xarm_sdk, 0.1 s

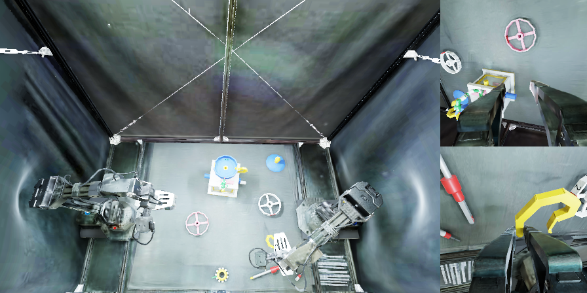R -141 -241 128, 26 -8 -96, 95 18 24, 8. L -12 204 307, -8 -36 -93, 9 93 -37, 29. Camera -230 48 1236, 46 -3 -89, 0 -100 3
right.set_servo_cartesian([-140.6, -241.3, 127.8, 166.0, 7.0, 98.8])
right.set_gripper_position(105)
left.set_servo_cartesian([-11.5, 204.1, 307.2, -158.4, -2.2, 173.4])
left.set_gripper_position(400)

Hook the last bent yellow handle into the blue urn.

right.set_servo_cartesian([-140.6, -241.4, 127.8, 166.0, 7.1, 98.9])
right.set_gripper_position(0)
left.set_servo_cartesian([-3.4, 197.1, 313.9, -159.2, -6.7, 183.5])
left.set_gripper_position(408)
